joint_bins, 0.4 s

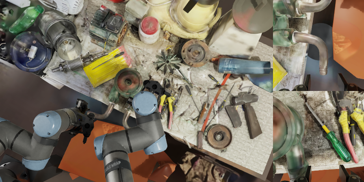R joints -50 -105 -110 -53 89 42, 500 -69 95, 3 0 -100, -5 -100 0, 50. L joints -91 -80 -142 -35 83 79, 376 134 105, 23 -13 -96, -96 -18 -21, 50. Camera 391 -88 1278, 14 7 -99, 43 -90 0

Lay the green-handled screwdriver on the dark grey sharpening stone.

118 117 138 127 135 66 145 128 128 128 128 128 128 146
